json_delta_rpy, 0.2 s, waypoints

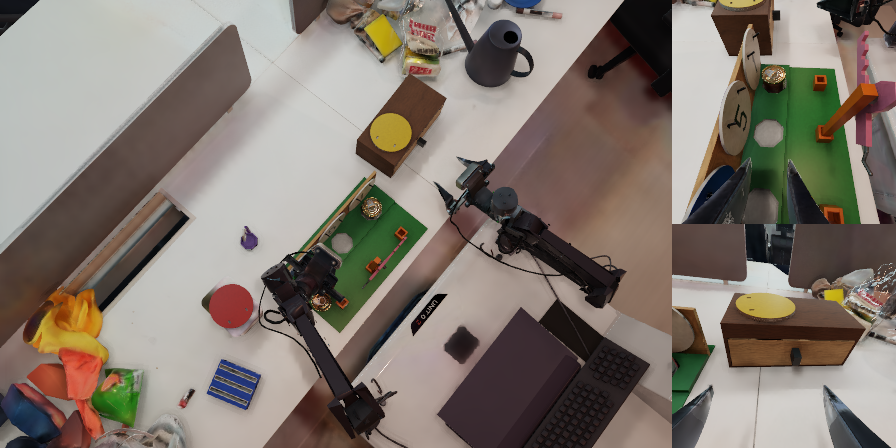R 239 -310 118, 97 -7 -24, -4 -99 12, 88. L 318 81 147, 5 -79 -61, -100 -6 -1, 28. Camera 152 249 1498, 16 -18 -97, -76 -65 0

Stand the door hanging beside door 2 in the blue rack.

{"right": {"position": {"x": 0.0, "y": 0.0, "z": 0.1}}, "left": {"position": {"x": 28.0, "y": -21.4, "z": 5.7}, "rotation": {"roll": 0.9, "pitch": -0.8, "yaw": -0.4}, "grip": 0.25}}
